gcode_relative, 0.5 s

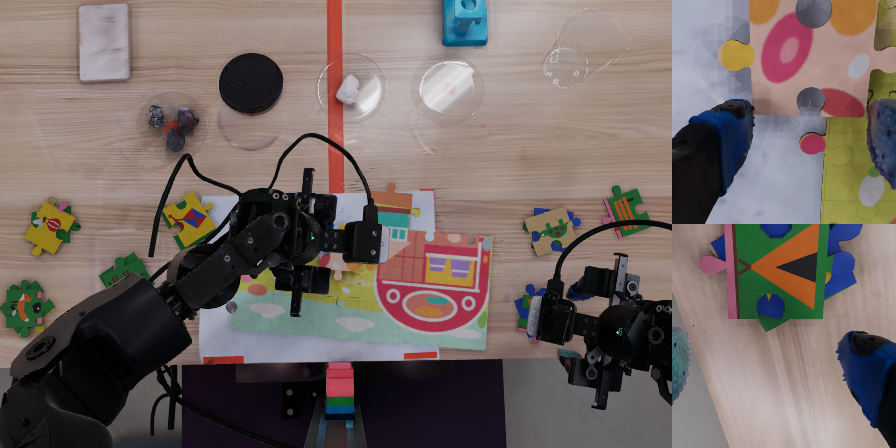R 126 -273 40, 5 19 -98, 98 -20 1, 59. L 222 18 26, -5 -26 -97, -99 11 2, 44. Camera 160 3 848, 11 0 -99, -2 -100 0

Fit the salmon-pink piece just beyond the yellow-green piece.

T1 G91 G1 X0.0 Y0.0 Z0.0 A0.0 B0.0 C0.0 S58.5
T2 G91 G1 X2.2 Y-1.8 Z-3.0 A-0.3 B-0.3 C0.3 S40.2
